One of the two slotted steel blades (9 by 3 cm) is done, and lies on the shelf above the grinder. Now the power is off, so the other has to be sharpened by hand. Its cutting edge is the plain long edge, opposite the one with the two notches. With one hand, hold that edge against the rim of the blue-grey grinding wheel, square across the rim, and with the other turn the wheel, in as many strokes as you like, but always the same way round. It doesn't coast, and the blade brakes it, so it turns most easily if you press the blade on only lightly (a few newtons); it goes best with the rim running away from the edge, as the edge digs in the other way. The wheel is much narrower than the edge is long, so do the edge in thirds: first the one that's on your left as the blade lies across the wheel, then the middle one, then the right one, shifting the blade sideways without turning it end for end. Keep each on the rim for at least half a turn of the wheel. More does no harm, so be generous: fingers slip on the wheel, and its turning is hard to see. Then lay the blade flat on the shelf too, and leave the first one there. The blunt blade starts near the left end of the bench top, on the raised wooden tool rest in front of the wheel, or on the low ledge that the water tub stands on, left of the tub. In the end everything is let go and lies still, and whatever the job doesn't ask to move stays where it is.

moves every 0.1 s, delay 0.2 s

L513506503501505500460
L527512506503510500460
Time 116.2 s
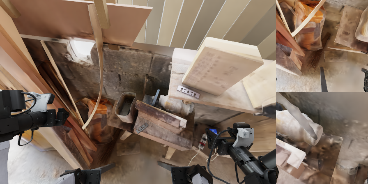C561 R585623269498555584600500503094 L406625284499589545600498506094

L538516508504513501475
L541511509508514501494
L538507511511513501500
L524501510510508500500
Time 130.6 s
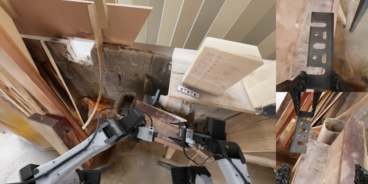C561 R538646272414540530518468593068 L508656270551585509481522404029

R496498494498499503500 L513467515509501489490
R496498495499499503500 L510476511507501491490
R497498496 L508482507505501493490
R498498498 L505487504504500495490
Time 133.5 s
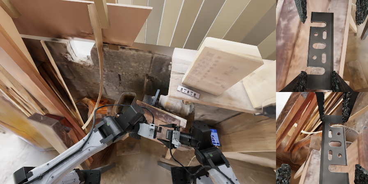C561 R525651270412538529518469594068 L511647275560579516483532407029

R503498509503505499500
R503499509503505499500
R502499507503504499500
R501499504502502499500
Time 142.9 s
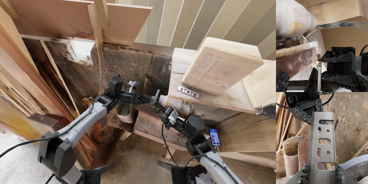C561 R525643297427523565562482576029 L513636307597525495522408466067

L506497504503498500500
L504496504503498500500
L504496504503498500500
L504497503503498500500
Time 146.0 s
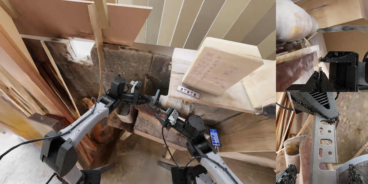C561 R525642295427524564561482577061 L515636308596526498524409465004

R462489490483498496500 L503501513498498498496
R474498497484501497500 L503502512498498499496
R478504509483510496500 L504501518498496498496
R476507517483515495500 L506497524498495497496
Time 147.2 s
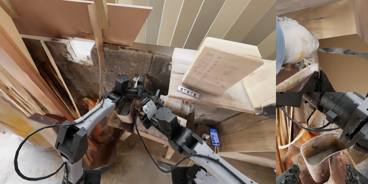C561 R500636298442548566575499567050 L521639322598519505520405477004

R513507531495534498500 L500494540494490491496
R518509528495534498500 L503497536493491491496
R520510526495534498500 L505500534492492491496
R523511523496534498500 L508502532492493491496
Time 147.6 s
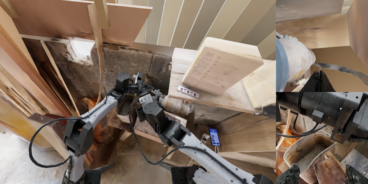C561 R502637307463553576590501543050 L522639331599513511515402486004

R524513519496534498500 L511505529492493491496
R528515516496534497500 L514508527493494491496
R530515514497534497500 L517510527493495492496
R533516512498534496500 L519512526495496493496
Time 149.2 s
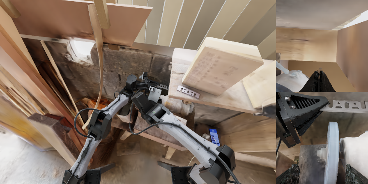C561 R523648321526560575594500467050 L534653350599501517500400504004

R511509509501506494500 L503506507
R509508508502506494500 L502506506
R507506507502505494500 L502505506
R507506506502505495500 L502505507
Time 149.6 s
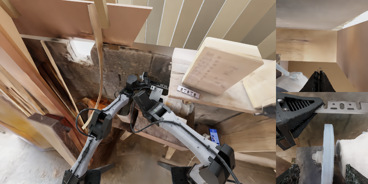C561 R525649322528561574594500465050 L534653350599500517500400504004

R507506506502505495500 L501505506
R507506506502505495500 L501505504
R506505506502504495500 L500504502
R505501504502504497500 L500502501
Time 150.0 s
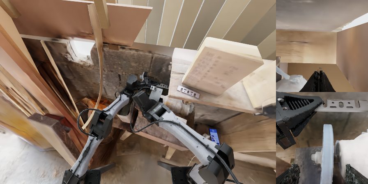C561 R525650322530560574593498464050 L535654351598500518499400503004

R503497503502503499500
R501496501
R500496501
R500498500
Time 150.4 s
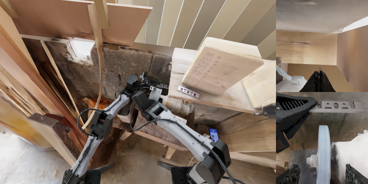C561 R527651323534558574592495461050 L535655352598501519500400505004

hold
hold
hold
R504504506500499499489 L500502500501499499496
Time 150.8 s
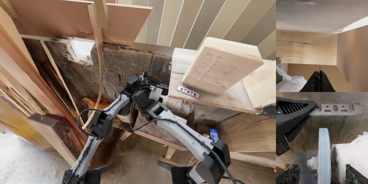C561 R527651324535557574592496460050 L535655352598501519500400505004

R508507513502499499489 L499505502501498499496
R510510519503499498494 L499507503502497498496
R509514519502498497500 L499509503502496498496
R506516516501497496500 L499510503502496497496
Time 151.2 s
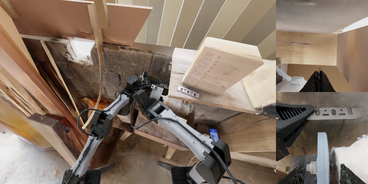C561 R528650326535556575591498459039 L535655352598501520500400505004

R503515513501496496500 L498510502502496498496
R502513510500496497500 L499509501502497498496
R501512508500496497500 L498510501502497498496
R501512508499496498500 L498510501502497498496
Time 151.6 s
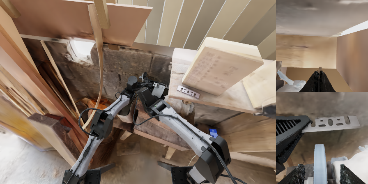C561 R531652331536553576591498458039 L535657353597499523498400504004

R501514507499496497500 L498512501502497498496
R501515507498496497500 L499514501502497498496
R500515505498496498500 L499514500502498498496
R498514503498496498500 L499511499
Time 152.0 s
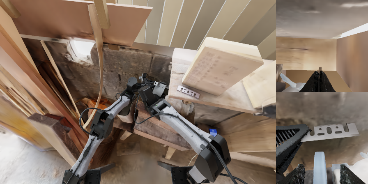C561 R533652334537551578591498458039 L534658354597498525497400503004

R497513501498496498500 L499507499
R496513500497496498500 L498504499
R497513499497496498500 L498503498
R497513498497497498500 L498503498
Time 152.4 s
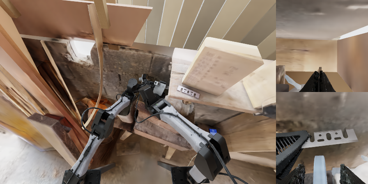C561 R533653335537550578591498458039 L534661354597498526497400503004

R497512498497497499500 L498503498
R497510498497497499500 L499501499
R497507499498497500500 L499497500
R497504500 L500496500
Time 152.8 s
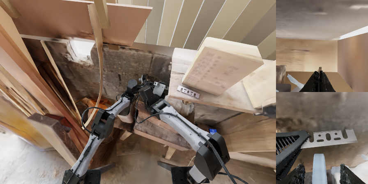C561 R533655335537551578591497459039 L534662354596497526497400503004

R498501500 L500498500
hold
hold
hold
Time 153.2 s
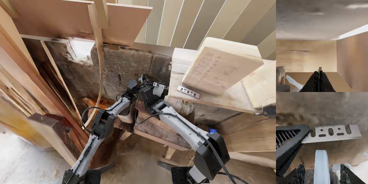C561 R533656335535552578592496461039 L534661354596496527496400501004

hold
R500499500500500500473
R500499500500500500473
R500499500500500500486
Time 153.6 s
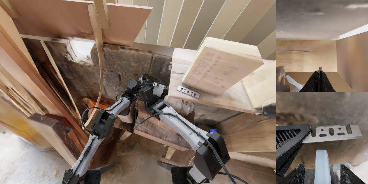C561 R533656335535552578592496461033 L534661354596496527495400501004

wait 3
R501499499500501500507 L501500497499502500496
L502501493500504501496
L503501490500506501496
L502501491500506501496
L503500489500507501496
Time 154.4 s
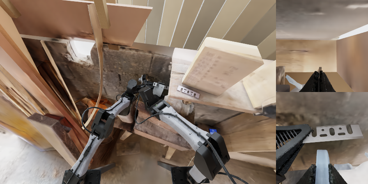C561 R532656335535552578592496462015 L534662354596496526496400501004

L503500487500508501496
L503500488500507501496
L503500490500506501496
L502498492500505500496
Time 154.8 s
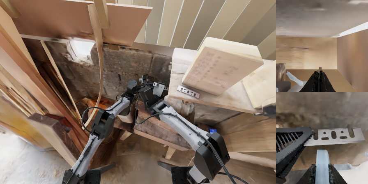C561 R532656335535552578592496462015 L534662353597496524496400502004

L502498493501504500496
L501497494501504500496
L501497494501504500496
L501497495501503500496
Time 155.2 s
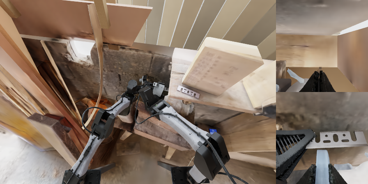C561 R532656335535552578592496462015 L535662352598497522496400502004

L501497496
L501497496
L501497496
L501498496
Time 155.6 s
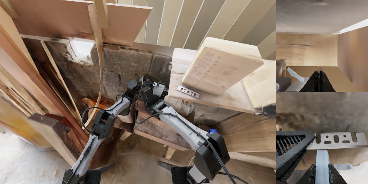C561 R532656335535552578592497461015 L535662351598497521496400502004

L501498497
L501498497
L501498497
R500498501 L501498497
L501498497
L501498497
L501498497
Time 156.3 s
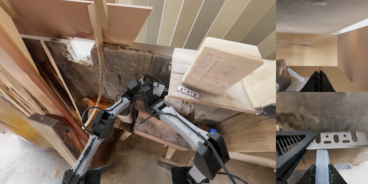C561 R532656335535553578592497461015 L535662351598497521496400502004

L501498497
R498497485499500499500 L501498497
R496495471497500500500 L501498497
R497494467 L501498497
R493497455495500502500 L501500498
R489501446493499503500 L501503500
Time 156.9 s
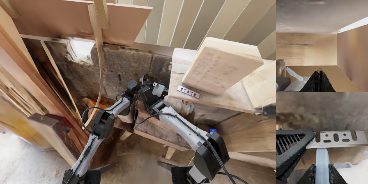C561 R532656334536552577592497460015 L535661351598496520495400501004

R491502450494499502500 L501506501497499502496
R492502457493499502500 L500507502497498502496
R492500464494499503500 L500508503497498502496
R494496478495499502523 L500507503498498502496
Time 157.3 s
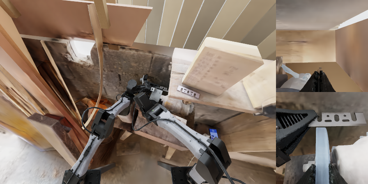C561 R528656325536554576591496460015 L535660350598494517494400499004

R495492490496499502523 L500508503497498502496
R497486511501499502514 L500507503498498502496
R498485528504499503500 L500506502
R503496538505499501500 L500506502
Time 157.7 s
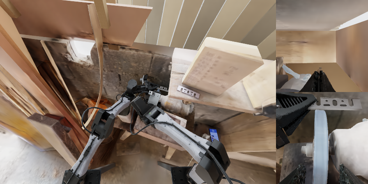C561 R526656320536557574592493460038 L535660350598495518495400500004

R506506545505498499500 L500505501
R501509535504497500500 L500505501
R504507526504496502500 L500505501
R509505520505495503500 L500505501
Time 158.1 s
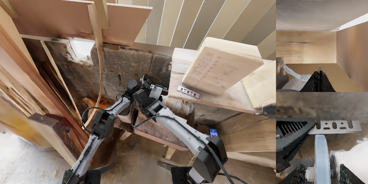C561 R530654329539554574590492458038 L535660350598495518495400501004

R506505514504495504475 L500504501
R503505509502496504475 L500504501
R495497506503495505486 L500504501
R501496502502497502500 L500504501
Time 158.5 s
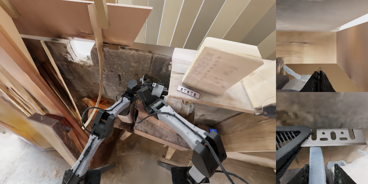C561 R533657334539552576591492458021 L535661350598496518495400501004

R501496502502497502500 L500504501
R501496502502498502500 L500504501
R498494488500498503500 L500504501
R496493473499499504500 L500504501
